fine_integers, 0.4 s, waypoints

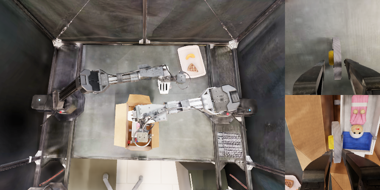R -81 -18 170, 0 -16 -99, 3 99 -16, 12. L 116 -127 75, 0 -26 -97, -100 1 0, 34. Camera -144 -1 987, 21 1 -98, 2 -100 -1
-8069,-1832,17007,454,31250,-2555,1183,11646,-12672,7501,20670,-20964,2736,3362

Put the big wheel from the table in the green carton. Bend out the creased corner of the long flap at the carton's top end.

-7900,-2222,14579,417,31379,-509,0,11551,-12524,6876,20703,-20998,2617,0
